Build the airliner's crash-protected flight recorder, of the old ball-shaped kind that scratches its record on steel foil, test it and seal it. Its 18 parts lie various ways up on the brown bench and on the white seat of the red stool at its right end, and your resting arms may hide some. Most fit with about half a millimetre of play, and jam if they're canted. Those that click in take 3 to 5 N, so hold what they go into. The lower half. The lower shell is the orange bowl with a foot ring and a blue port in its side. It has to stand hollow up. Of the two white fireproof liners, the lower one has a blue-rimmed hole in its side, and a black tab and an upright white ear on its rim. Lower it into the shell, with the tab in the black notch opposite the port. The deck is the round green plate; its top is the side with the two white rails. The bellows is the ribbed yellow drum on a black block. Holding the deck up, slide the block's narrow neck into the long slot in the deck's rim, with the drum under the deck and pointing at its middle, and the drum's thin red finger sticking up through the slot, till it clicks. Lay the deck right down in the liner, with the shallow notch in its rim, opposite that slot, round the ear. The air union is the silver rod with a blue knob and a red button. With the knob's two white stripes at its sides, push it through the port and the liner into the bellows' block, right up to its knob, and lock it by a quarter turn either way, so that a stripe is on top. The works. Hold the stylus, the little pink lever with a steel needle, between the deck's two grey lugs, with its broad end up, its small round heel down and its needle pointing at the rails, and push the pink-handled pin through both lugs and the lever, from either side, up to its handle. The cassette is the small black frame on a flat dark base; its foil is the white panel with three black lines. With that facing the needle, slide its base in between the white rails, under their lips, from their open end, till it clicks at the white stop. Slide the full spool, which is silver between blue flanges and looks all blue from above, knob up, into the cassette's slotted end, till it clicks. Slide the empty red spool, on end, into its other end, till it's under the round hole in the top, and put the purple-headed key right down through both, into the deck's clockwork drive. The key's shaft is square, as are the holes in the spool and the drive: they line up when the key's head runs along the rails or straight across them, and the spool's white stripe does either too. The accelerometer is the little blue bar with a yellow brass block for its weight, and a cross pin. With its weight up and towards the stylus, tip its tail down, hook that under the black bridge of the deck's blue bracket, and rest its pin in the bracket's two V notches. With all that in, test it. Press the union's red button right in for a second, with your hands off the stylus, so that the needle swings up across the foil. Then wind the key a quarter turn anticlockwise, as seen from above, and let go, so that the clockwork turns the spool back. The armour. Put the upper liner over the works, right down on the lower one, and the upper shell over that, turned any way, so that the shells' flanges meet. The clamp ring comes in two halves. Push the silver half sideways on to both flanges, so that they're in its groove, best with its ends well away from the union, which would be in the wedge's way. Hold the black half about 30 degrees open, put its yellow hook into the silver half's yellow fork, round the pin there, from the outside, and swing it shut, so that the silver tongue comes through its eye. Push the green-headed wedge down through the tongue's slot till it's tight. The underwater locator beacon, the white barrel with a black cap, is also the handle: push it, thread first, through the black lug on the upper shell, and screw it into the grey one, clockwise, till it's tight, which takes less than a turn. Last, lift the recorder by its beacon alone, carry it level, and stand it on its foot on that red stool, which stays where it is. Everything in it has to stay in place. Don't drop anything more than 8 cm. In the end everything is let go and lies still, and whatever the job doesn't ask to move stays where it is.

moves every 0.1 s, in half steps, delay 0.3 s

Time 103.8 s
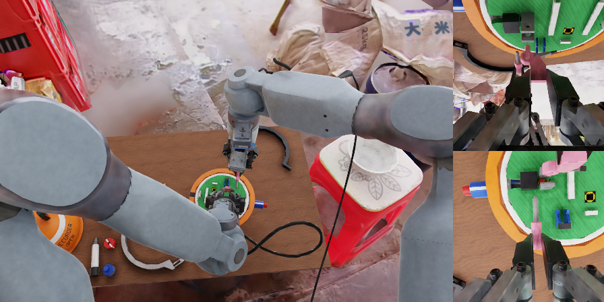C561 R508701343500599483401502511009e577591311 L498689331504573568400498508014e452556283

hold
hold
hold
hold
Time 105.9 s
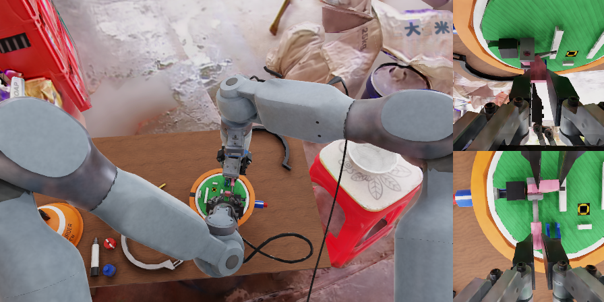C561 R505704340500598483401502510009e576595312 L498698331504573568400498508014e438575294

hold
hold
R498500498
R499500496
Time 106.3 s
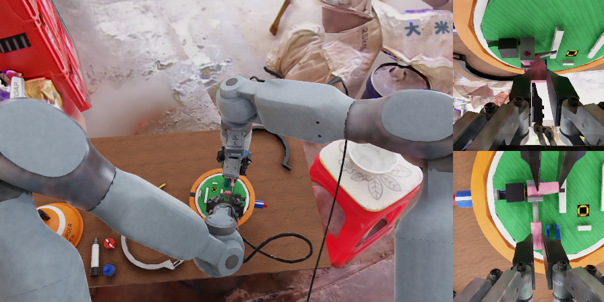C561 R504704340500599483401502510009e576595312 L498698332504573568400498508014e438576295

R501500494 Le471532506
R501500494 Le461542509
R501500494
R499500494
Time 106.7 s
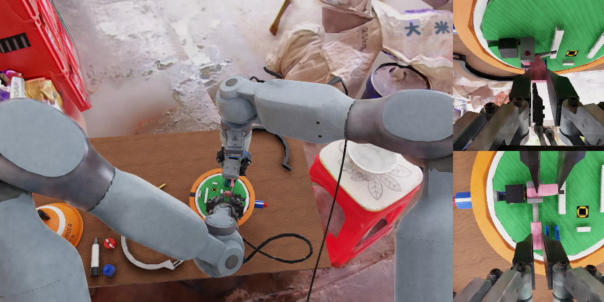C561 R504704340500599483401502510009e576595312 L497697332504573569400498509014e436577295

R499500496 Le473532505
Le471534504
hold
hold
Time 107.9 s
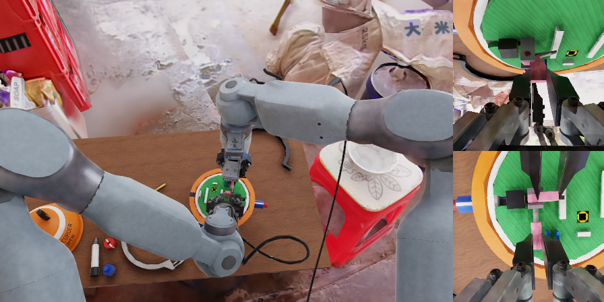C561 R504704338500599483401502510009e577595312 L498698332504573568400498508014e429585296

R499500492
R500500488 Le474532501
R500498488 Le466540502
R501500492 L502502498
R499500494
R499498490
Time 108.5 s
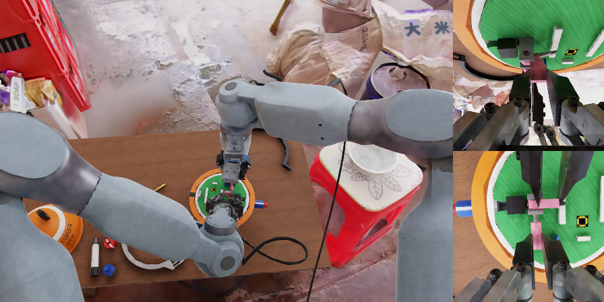C561 R504704336500598483401502510009e577594312 L498698332504573568400498508014e427587296

R499498492 Le476532499
Le476530499
hold
hold
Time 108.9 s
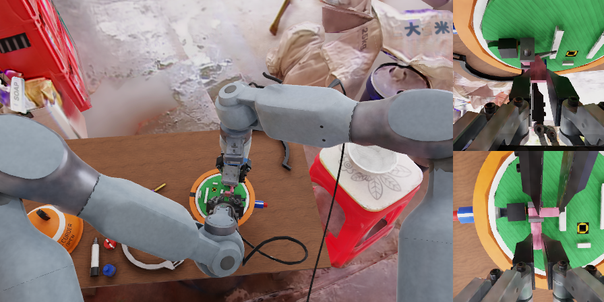C561 R504704335500599483401502510009e578594311 L498698332504573568400498509014e426589296

hold
R498500500500500500514 L500500500500500500514
R500500500500500500512 L500500500500500500512
R500500500500500500508 L500500500500500500509
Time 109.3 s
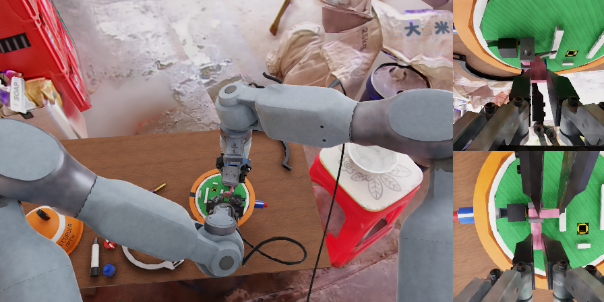C561 R504704335500599483401502510009e578594311 L498698332504573568400499508014e424592296

hold
R501482504 L494482485
R501464508 L492464469
R495464524496500499506 L468464468494488503525
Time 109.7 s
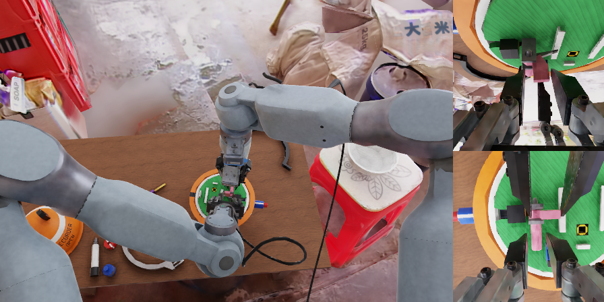C561 R504704335500599483401502510019e578593311 L498698332505573568400499508025e423592296

R489474537492502501506 L443474474487478506525
R490490527496502501505 L465482491493486505517
R489504525496500499500 L464494501493484505500e505468491
R485508526490500499500 L441504503487474506500e504462486
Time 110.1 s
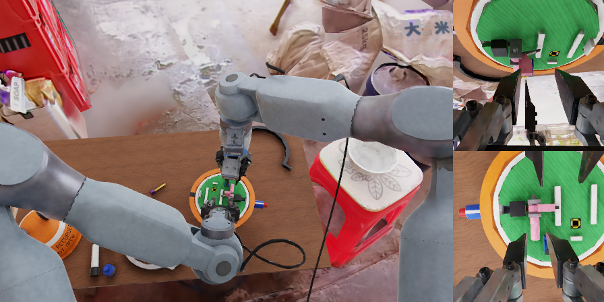C561 R503697338500598479401502510023e576593311 L490693325496577564400496499046e421588293

R485508522494502501500 L456496514495482505500
R494506513 L455494508493482505500
R500502502 L436494498487474508500
L457490505493482505500e506462485
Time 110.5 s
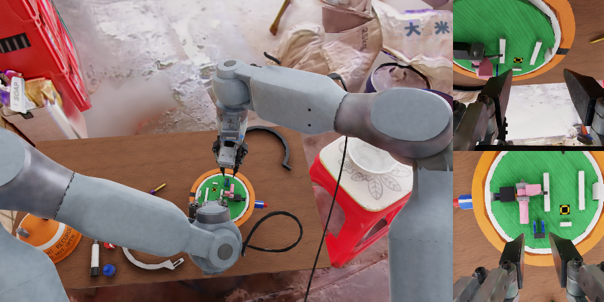C561 R501698343499597475401502511025e571596313 L482692326486580558401492487049e419583291

L460486501494484503500e507448477
L436480494489476505500
L450482500494480503500
L452484494494482501500e490462468
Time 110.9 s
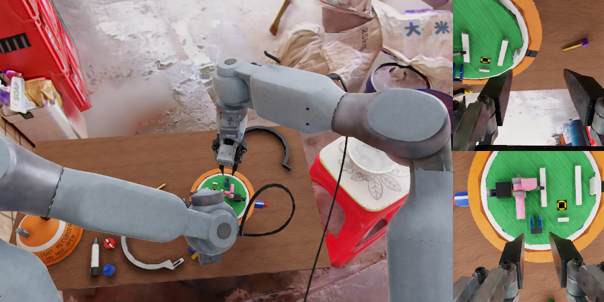C561 R501698343499597475401502511025e571596313 L471692323474584548405486474049e417579287

L440484482488480500500e485452458
L435476492492480501500
L435484492492478499500
L429490485490478497500e466474451
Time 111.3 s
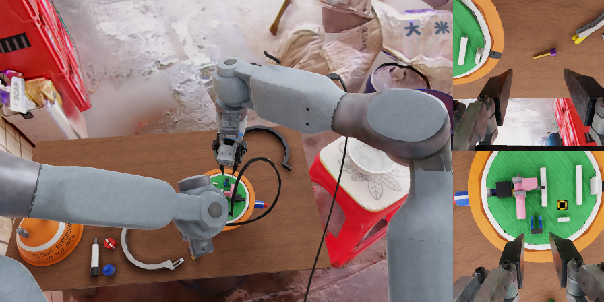C561 R501698343499597475401502511025e571596313 L460689320467587536410482461049e413573281

L431492485490478497500e474468448
Re492494499 L428498493493478495500
Re492494499 L430512497495476491500
L436514496495476491500
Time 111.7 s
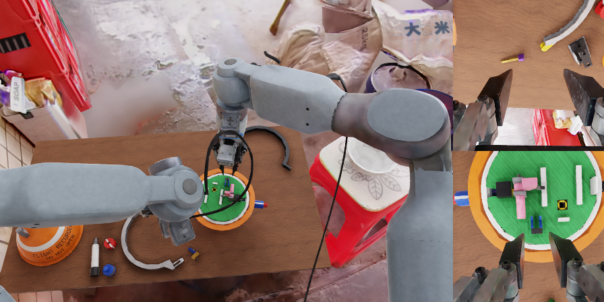C561 R501698343499597475401502511025e571596313 L446687317464590525416480449049e406570272

L441524501495478489500e470504466
L443534507498478486500e470508468
L441534506500478488500
L444536509500478488500
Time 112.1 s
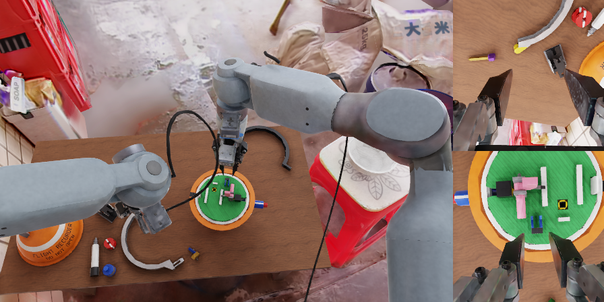C561 R501698343499597475401502511025e571596313 L434691316467593516424484437049e397571263

L446542515500478488500
L450540512500480488500
L456534511499482490500
L463530509501484490500
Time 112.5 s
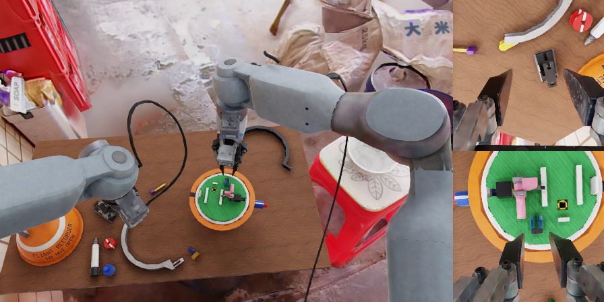C561 R501698343499597475401502511025e570596313 L422699318474596511433490426049e390576258

L469528508501486492500
L473522505499488494500e495508495
L483514504501492496500e498502498
L483512504501494496500
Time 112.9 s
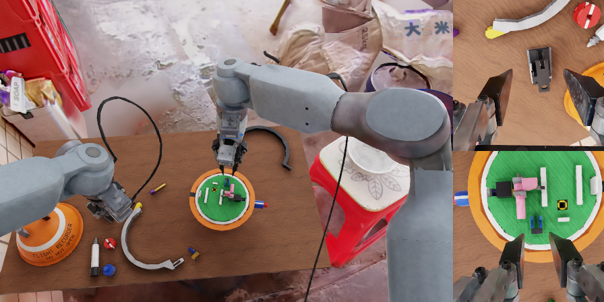C561 R501698343499597475401502511025e570596313 L414705319480598509441495419049e386581255

L487510504501494496500
L486510502500494498500
L490510501501494496500
L492510501499494496500
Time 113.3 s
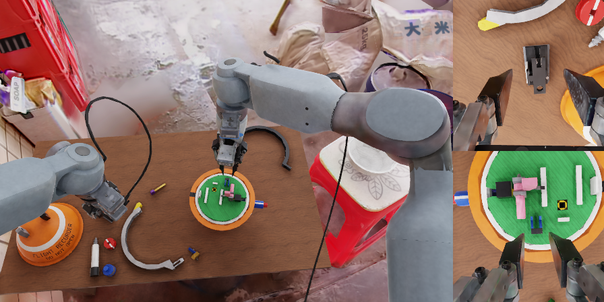C561 R501698343499597475401502511025e570596313 L411708320483598508445497416049e385583254

L492510501
L492508503500496498500
L494506501
L496502499
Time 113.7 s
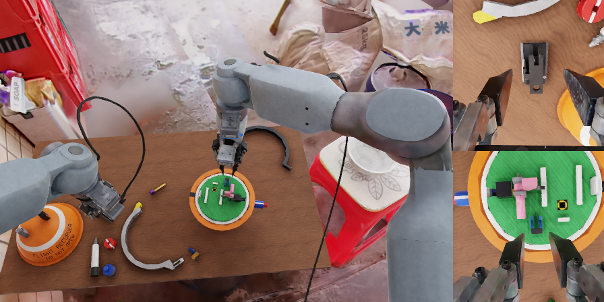C561 R501698343499597475401502511025e570596313 L409710320485599507448498415049e384584253

hold
hold
hold
R498514498 L498522502500500500479
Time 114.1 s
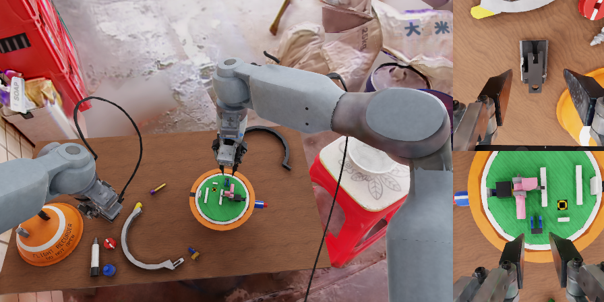C561 R501698343499597475401502511025e570596313 L408710321485599507449498414049e383585253

R499524496 L495540505500500500479
R501526494 L494540501498500500486
R501522492 L496532503
R501518494 L497526506
R501516494 L498522502
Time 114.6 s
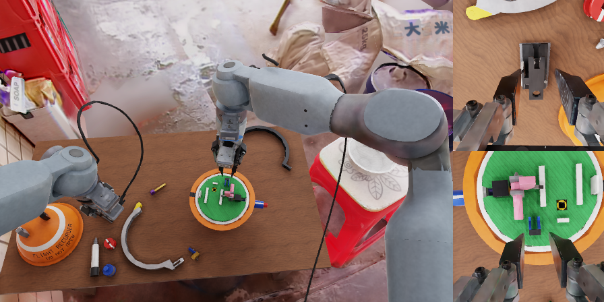C561 R500701343498597475401501511025e570597313 L408716321486599507449498414029e384586256

R501514496 L498518502
R502510496 L498510502
R502510496 L499508504
R502510496 L499510504e509496511
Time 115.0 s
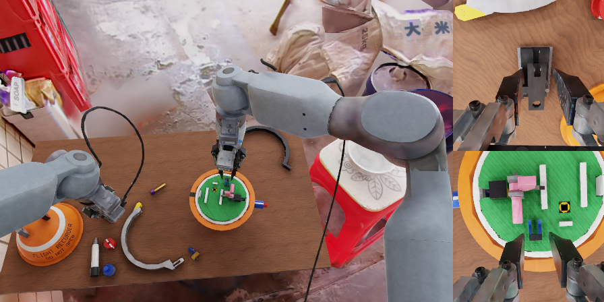C561 R500704342498597475401501511025e570598313 L407721321486599506449498414029e385588258

R502512496 L500512502
R502512496 L496512499
R502512496 L498512500
R502508498e504514502 L498508500
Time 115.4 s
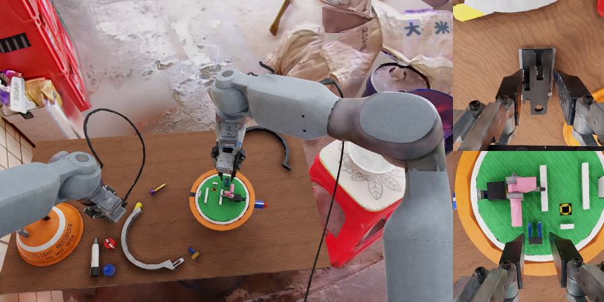C561 R500705341498597475401501511025e570599313 L407723322486599507449498414029e385589260

R502504498e504514502
R502502500500500500474 L500500500500500500470
R506502503500500498474 L502500500500500500470
R506502503500500500485 L502500500500500500482
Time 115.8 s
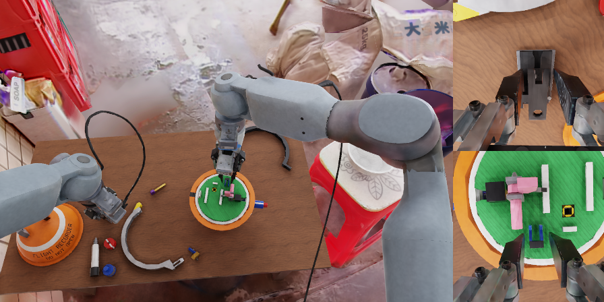C561 R500706340499597475401502510025e570600314 L407724322486599507449498414029e386589261

R504500502500500500488 L500500500500500500482
R502500500500500500488 L500500500500500500482
R502500500500500500488
hold
